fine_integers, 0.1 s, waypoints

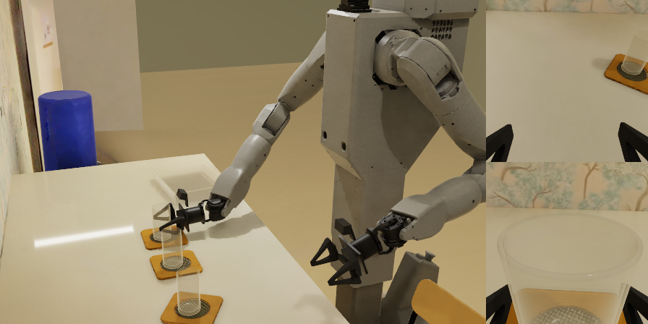R 643 -274 62, 100 3 -5, 3 -100 1, 89. L 366 385 187, 93 -1 -38, -1 -100 0, 89. Base. Head -12 57. Camera 965 1438 912, -32 -88 -34, -94 34 0
64284,-27379,6236,-22679,-433,-21496,8886,36632,38506,18734,26029,-80,17520,8924,0,0,0,-2044,9902

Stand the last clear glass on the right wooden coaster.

58087,-28558,10627,-22811,-498,-21304,8970,36644,38452,18809,26047,-32,17466,8924,-7,-6,11,-2040,9742
